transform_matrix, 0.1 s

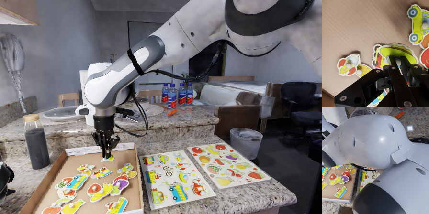R 597 369 83, 0 2 -100, -83 -55 -2, 12. Camera 10 421 413, 87 -43 -25, -44 -90 0
matrix: 0.554 -0.833 0.005 0.597 -0.833 -0.553 0.023 0.369 -0.016 -0.017 -1.000 0.083; gripper: 0.012

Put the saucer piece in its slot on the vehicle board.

matrix: 0.539 -0.842 0.001 0.598 -0.842 -0.539 -0.001 0.366 0.002 0.000 -1.000 0.083; gripper: 0.000
